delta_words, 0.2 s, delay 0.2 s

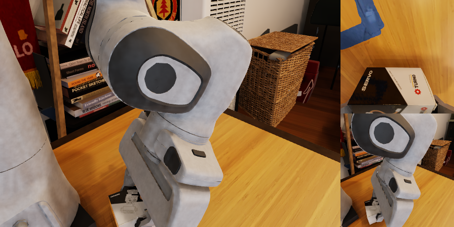R -63 338 269, -47 85 -23, 43 -1 -90, 57. Camera 374, -1 54 84, 100 3 0

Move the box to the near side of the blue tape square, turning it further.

R right 3 down 7 near 2 tipaway 1 tipleft 1 close 4
